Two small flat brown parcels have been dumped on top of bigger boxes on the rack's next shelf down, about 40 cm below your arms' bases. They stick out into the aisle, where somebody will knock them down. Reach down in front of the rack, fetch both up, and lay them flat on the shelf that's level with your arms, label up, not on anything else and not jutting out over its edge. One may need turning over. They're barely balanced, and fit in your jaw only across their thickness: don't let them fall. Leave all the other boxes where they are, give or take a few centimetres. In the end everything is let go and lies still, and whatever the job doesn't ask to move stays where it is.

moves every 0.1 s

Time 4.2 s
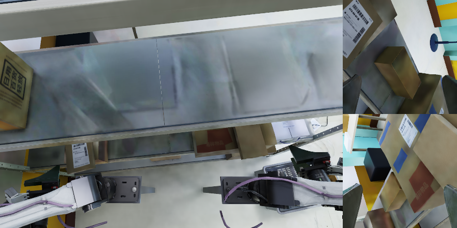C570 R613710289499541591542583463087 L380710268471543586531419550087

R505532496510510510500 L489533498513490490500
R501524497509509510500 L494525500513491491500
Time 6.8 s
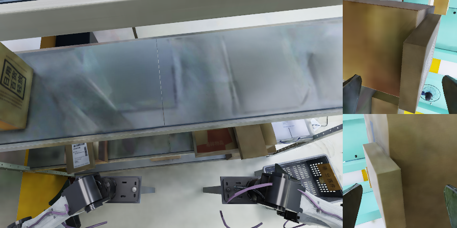C570 R617766278527534590497594466087 L370767259449534579485406530087

R489494506509503506500 L510496506509499497500
R491493506508503505500 L510495506509499497500
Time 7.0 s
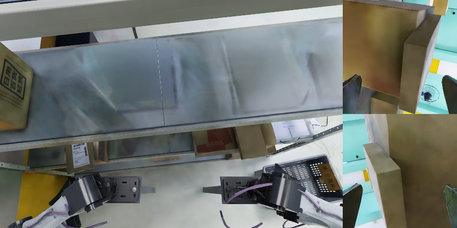C570 R617767278527534590496594466087 L370768259449533579485406530087

R491493506508502505500 L510495506509499498500
R490493506508502505500 L509495506508499498500
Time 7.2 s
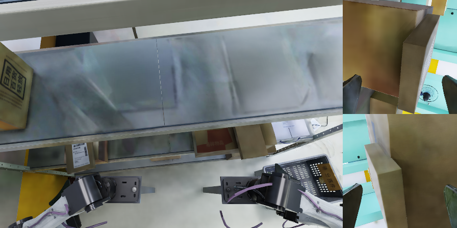C570 R617766279527532591496594468087 L370767259449532580484405528087

R491494505507502504500 L509496505507499498500
R492494504506501504500 L506497504505500499500
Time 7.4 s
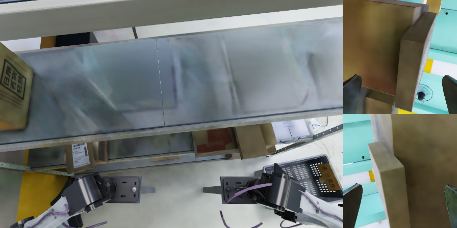C570 R616766279528531591495595470087 L371767260449530580483405525087

R496495503504501503500 L503497503503500499500
R499497501502500502500 L501498501
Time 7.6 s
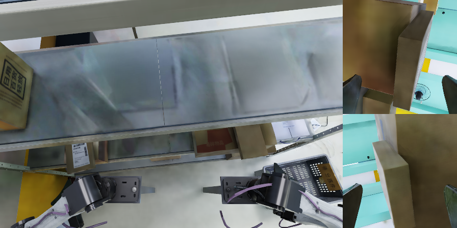C570 R615765280528528592492596473087 L372766260449528581484404523087

L501499501
hold
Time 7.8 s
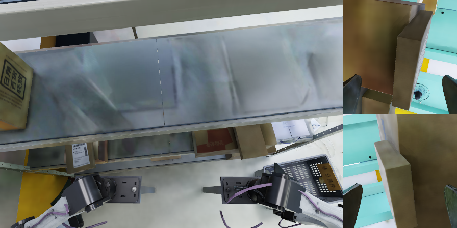C570 R615765280528528592492596473087 L372766260449528581484404523087

hold
hold
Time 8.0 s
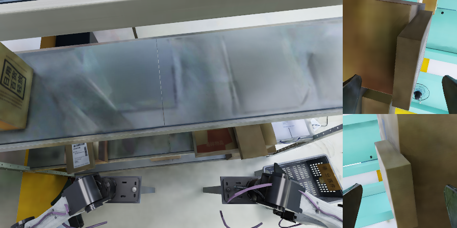C570 R615764280528528592491596474087 L372766260449528581484404523087

hold
hold
R495504511499494499500 L504502510499505499500
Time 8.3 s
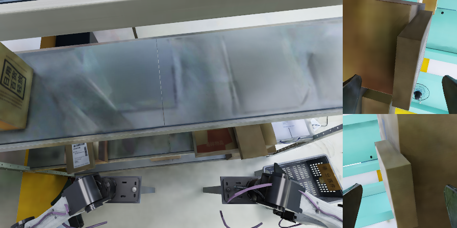C570 R615764280528528592491596474087 L372766260449528581484404523087

R489508522498488499500 L507504520498509499500
R484509531498484499500 L509505529498512499500
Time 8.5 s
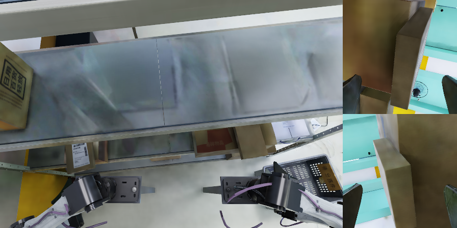C570 R614765283522528593493596473087 L372766263452528583483404523087

R480510537499481500500 L510506536498515501500
R481509535500482500500 L510506536498516501500
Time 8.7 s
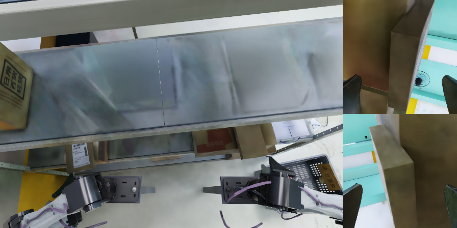C570 R610766289512528595496596473087 L374766269459528587485404524087

R484508533501483498500 L509506535499516502500
R491504522501489498500 L506506523499511502500
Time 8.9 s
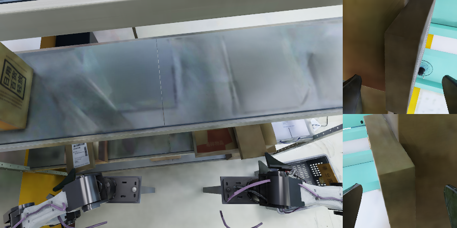C570 R607767294502528596498596472087 L375767275466528590487404525087

R491502520502490498500 L506505521499510502500
R492501519502491498500 L507503521500509502500
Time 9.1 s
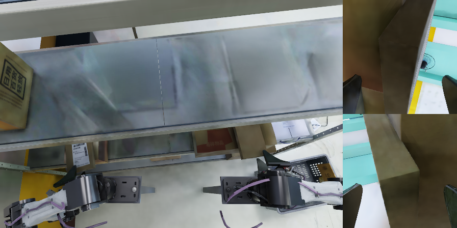C570 R605767296498527596499596473087 L375767277470528591488404526087

R491502520503490498500 L507503522500510502500
R492501516502492498500 L506503518500508502500
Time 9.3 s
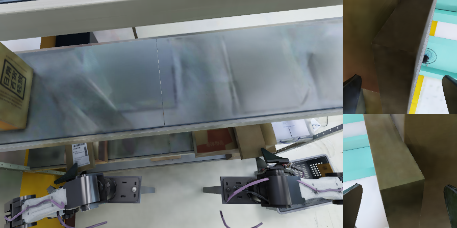C570 R604768299493527596501596473087 L376767280473528592489404526087

R494501513502494498500 L504502514501506502500
R494500511502495499500 L504502512501505502500
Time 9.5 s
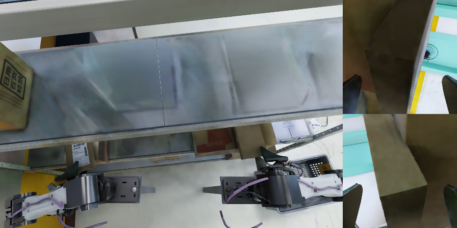C570 R603768300490526596502597474087 L376767282476528593490404527087

R494500511502495499500 L503502512501505502500
R494500511503495498500 L503501513501506502500
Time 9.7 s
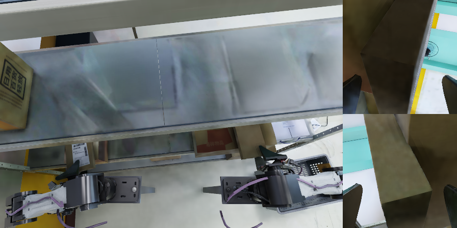C570 R602768302487525596502597475087 L377768284479528594491404526087

R494500510503495498500 L502501512502506502500
R494501511502495498500 L502500511502505502500
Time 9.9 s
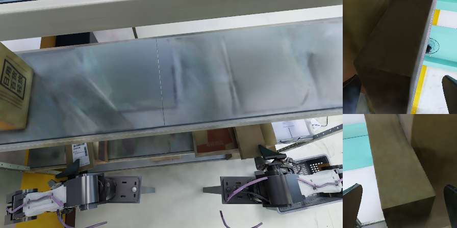C570 R601767303485524596502597476087 L377768285480527594493404526087

R494501511502495498500 L504500512502505501500
R495501509502496498500 L506500510501504500500
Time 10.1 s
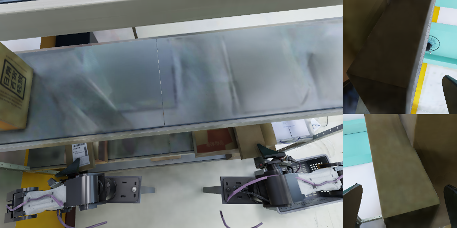C570 R600767304483524596503597476087 L377768286482527595493404526087

R498501505502497498500 L504501507501503501500
R500501503502499497500 L503501504
